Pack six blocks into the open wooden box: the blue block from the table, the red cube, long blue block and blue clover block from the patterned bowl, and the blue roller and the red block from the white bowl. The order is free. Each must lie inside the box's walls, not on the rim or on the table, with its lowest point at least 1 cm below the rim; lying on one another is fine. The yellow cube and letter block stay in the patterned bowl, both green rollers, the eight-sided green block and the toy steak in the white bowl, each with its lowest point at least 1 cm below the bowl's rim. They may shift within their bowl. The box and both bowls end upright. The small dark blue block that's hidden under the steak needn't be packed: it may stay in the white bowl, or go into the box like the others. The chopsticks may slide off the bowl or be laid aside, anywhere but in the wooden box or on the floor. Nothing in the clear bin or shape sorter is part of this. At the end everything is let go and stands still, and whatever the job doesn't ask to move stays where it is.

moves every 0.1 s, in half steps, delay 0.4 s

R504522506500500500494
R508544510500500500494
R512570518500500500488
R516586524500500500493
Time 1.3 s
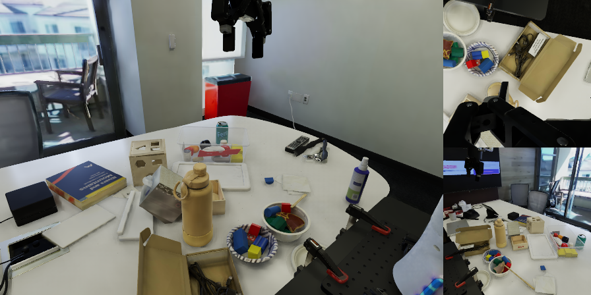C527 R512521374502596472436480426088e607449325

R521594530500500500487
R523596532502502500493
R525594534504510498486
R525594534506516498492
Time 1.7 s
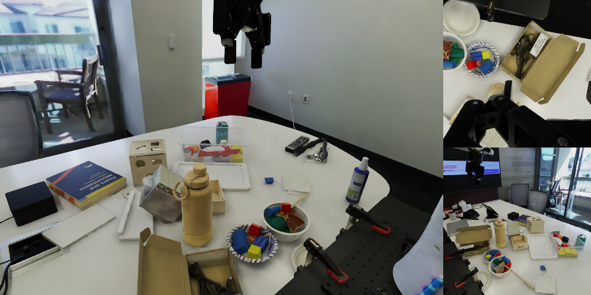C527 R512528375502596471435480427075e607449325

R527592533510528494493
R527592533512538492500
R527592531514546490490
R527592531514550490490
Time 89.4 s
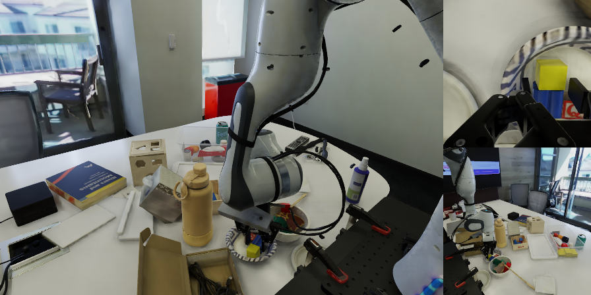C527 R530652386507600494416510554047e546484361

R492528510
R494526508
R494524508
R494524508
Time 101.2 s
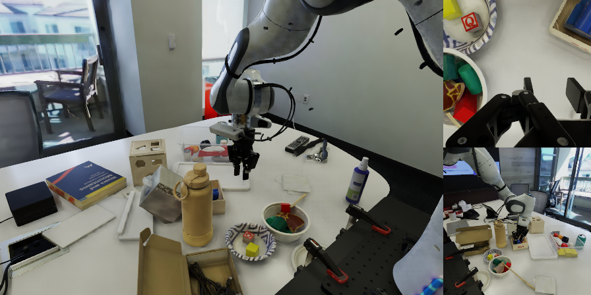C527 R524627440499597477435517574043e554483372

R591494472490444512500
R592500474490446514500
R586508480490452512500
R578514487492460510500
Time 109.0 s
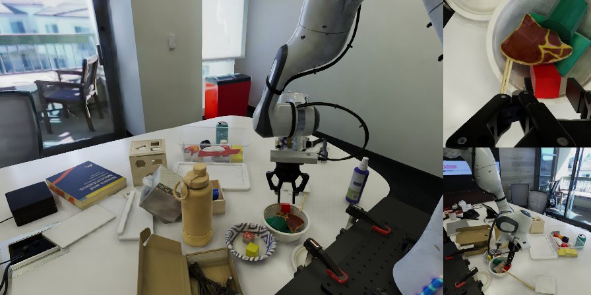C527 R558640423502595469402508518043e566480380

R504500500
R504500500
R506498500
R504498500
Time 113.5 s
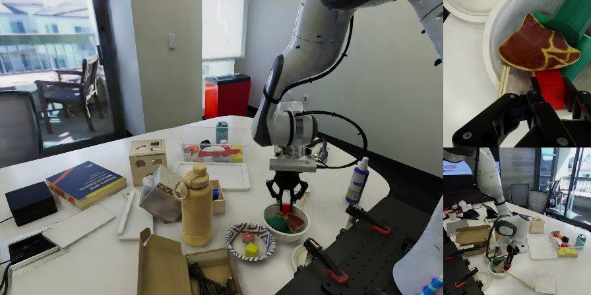C527 R558646420503595468402509518029e565483382

R480390516504498496490
R460396515506496496490
R442406517512494498490
R434416521516490500490
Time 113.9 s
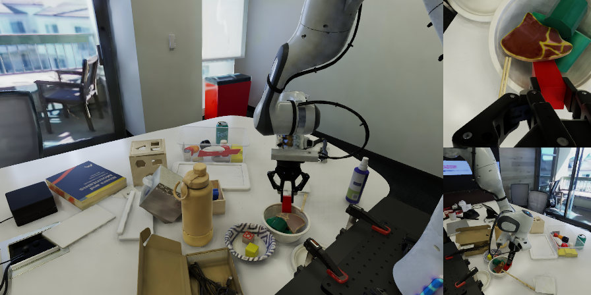C527 R559636425501594467402507517029e567478379

R431432527518488502490
R431446533520486504490
R427462539522486504490
R421474544526484506490
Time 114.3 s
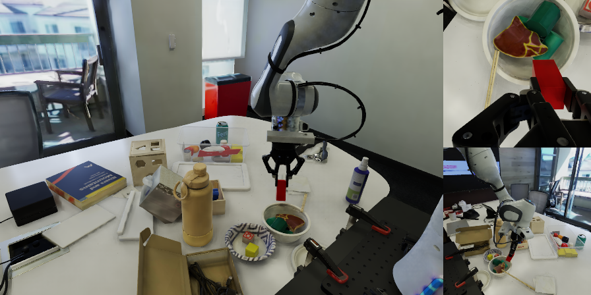C527 R550624428500596471401504514029e570472373

R417486544526482506490
R415492544526480506490
R415500546526480506490
R413506550528480503490
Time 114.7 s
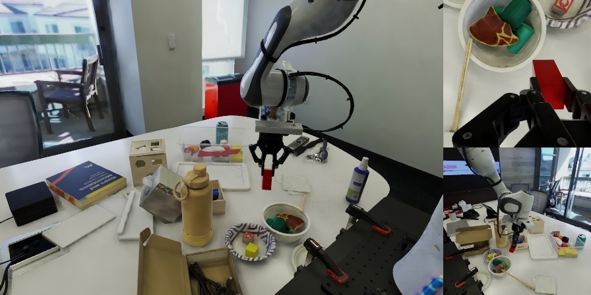C527 R539618433497598479400499507029e569470370

R411510552528478503490
R409512552528478503490
R409512550526480504490
R411510550524480502490
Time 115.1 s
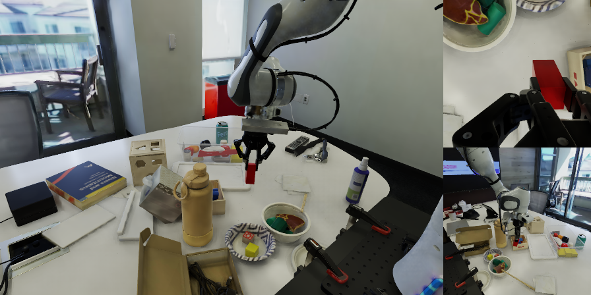C527 R526617438494599489400493498029e566471369

R415510546520484502490
R417508546516488500490
R425508541514492500490
R433508539510496498490
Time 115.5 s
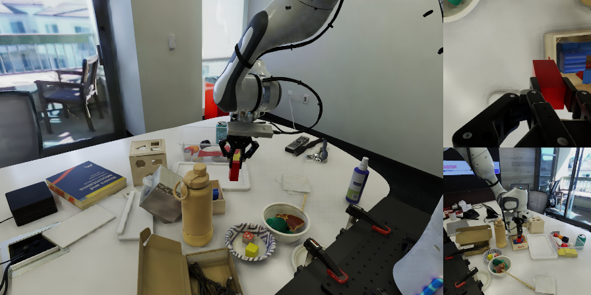C527 R512619443491600498401491489029e561476370

R449506531508498498490
R456506525506500496490
R462504521506502496490
R466502517504502496490
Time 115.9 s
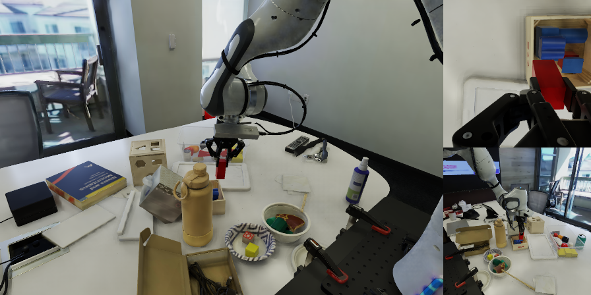C527 R502621448489599502402490483029e556480372

R474500512504502496490
R480502510504502496490
R484506508504502496490
R484508508504502496490
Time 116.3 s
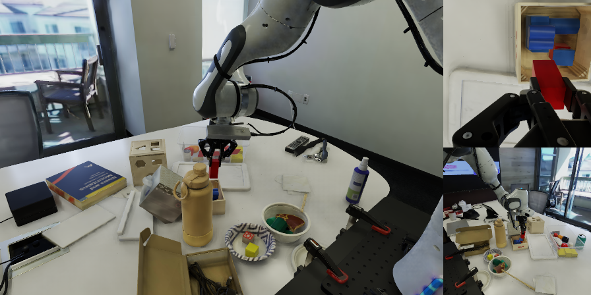C527 R497623450489599503402490482029e554484373

R486510506504502496490
R488510506504502496490
R490506504504502496490
R490500506504502496490
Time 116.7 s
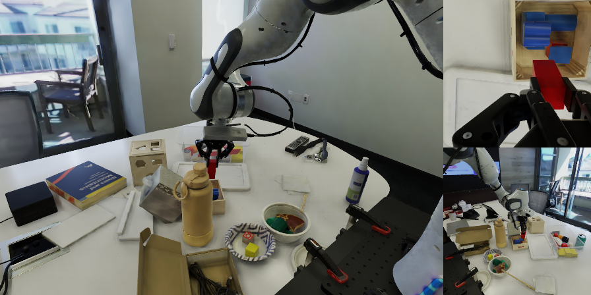C527 R495624451489599503402490482029e553486374

R490494506504502498490
R490492506506502498490
R492490504504504498490
R492490504504504498490
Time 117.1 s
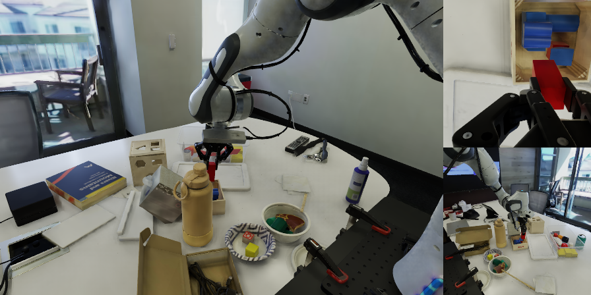C527 R495627451490599503402491482029e552488374

R492490504504502498490
R492490504504502498490
R492490504
R492490504
R492490504
R492490504
R494492504
R496494502
R498496500
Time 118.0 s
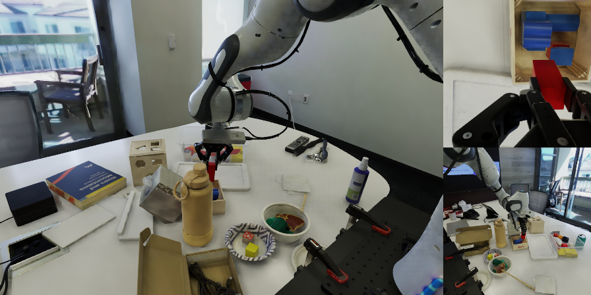C527 R495627451490599503402491482029e551488374

hold
hold
hold
hold
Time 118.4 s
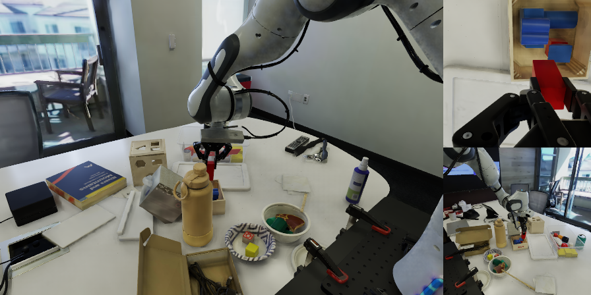C527 R494626452490599504402491483029e551488374

hold
hold
R502498502
R502498502
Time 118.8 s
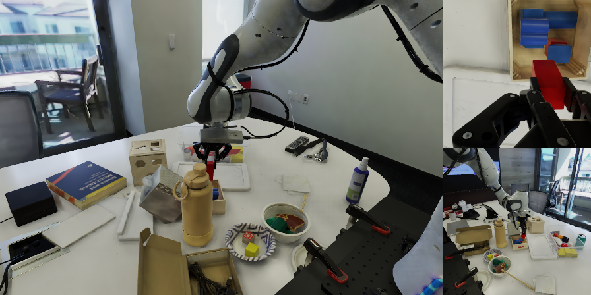C527 R493626452491599504402492483029e551488374

R502498502
R502498502
R502516504504498500490
R500534508504494500490
R500558508504494500490
R498578506
R494588506
R492590506
R490580508
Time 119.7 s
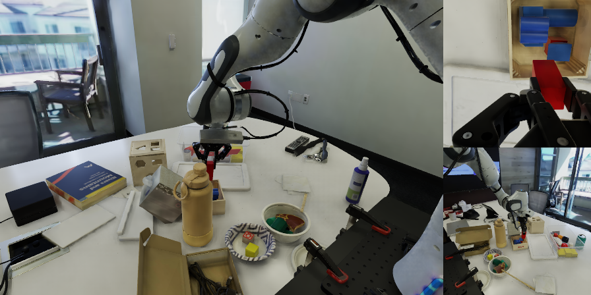C527 R494628452491599506402492482029e550490375

R490570510
R490554510
R490544510498498504490
R490530508498498506490
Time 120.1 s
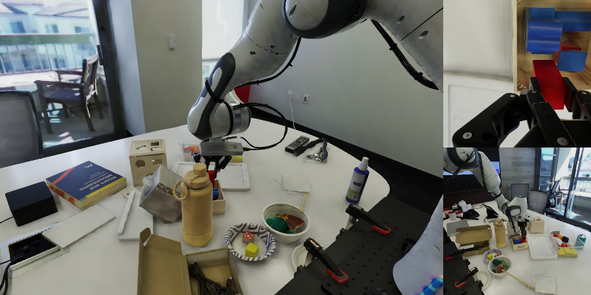C527 R494639452493599507402494481029e548496376

R490520508498498506490
R490514506496498506490
R492512504496498506490
R492510504496498504514
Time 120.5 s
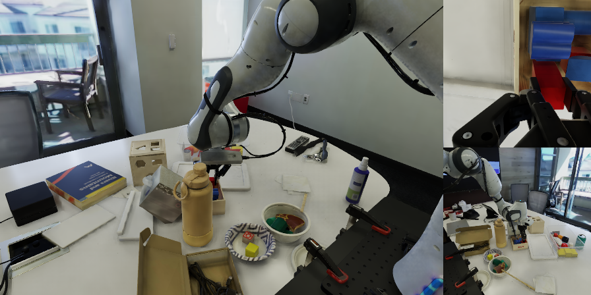C527 R494645452493599507402495481029e547501378

R494512502496498504507
R494512500496498504507
R494512500496498504500
R496510500496498504500
